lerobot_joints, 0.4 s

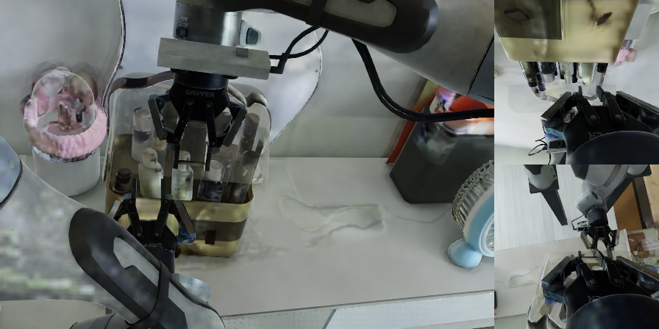R joints 136 -53 -95 -91 -35 81 53, 518 -124 266, -39 5 -92, 14 99 -1, 41. L joints -10 38 -41 -136 150 74 -155, 533 -67 197, 98 -6 21, 7 100 -5, 39. Camera -3 -3 751, 70 -28 -66, -20 -96 19
{"right_j1.pos": 136.4, "right_j2.pos": -52.6, "right_j3.pos": -95.1, "right_j4.pos": -91.2, "right_j5.pos": -35.1, "right_j6.pos": 80.6, "right_j7.pos": 53.0, "right_grip.pos": 47, "left_j1.pos": -9.5, "left_j2.pos": 38.5, "left_j3.pos": -40.8, "left_j4.pos": -135.8, "left_j5.pos": 149.9, "left_j6.pos": 74.1, "left_j7.pos": -155.1, "left_grip.pos": 45}

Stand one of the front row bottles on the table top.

{"right_j1.pos": 136.3, "right_j2.pos": -52.5, "right_j3.pos": -94.9, "right_j4.pos": -91.1, "right_j5.pos": -35.5, "right_j6.pos": 81.1, "right_j7.pos": 52.8, "right_grip.pos": 0, "left_j1.pos": -10.2, "left_j2.pos": 40.6, "left_j3.pos": -38.4, "left_j4.pos": -128.8, "left_j5.pos": 151.5, "left_j6.pos": 78.4, "left_j7.pos": -153.1, "left_grip.pos": 45}
